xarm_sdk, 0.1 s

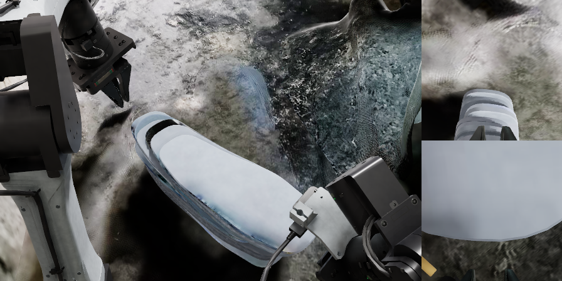R 82 -107 91, 18 29 -94, 77 -64 -5, 17. L 337 196 98, -17 -23 -96, 76 -65 2, 10. Camera -124 5 800, 48 6 -87, 3 -100 -5
right.set_servo_cartesian([82.4, -106.8, 90.7, -177.1, -19.9, 49.3])
right.set_gripper_position(147)
left.set_servo_cartesian([337.2, 196.0, 98.2, 179.0, 16.4, 49.1])
left.set_gripper_position(84)

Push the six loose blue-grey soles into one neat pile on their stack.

right.set_servo_cartesian([93.6, -108.3, 88.5, -180.2, -20.9, 52.7])
right.set_gripper_position(141)
left.set_servo_cartesian([322.4, 189.8, 86.5, 181.0, 21.6, 52.8])
left.set_gripper_position(80)
